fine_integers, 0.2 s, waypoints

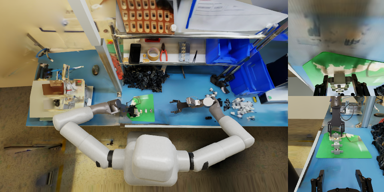R 354 -170 99, -8 94 -35, 100 8 0, 69. L 329 111 22, 5 -51 -86, 100 10 0, 51. Camera 72 30 1203, 32 1 -95, 3 -100 -1
35370,-17009,9907,-13906,-15146,-9732,6876,32889,11099,2246,18156,19997,-4959,5107

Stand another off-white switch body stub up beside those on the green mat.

35357,-16982,9916,-13909,-15151,-9750,6960,32920,11295,1961,18379,19963,-4867,1036
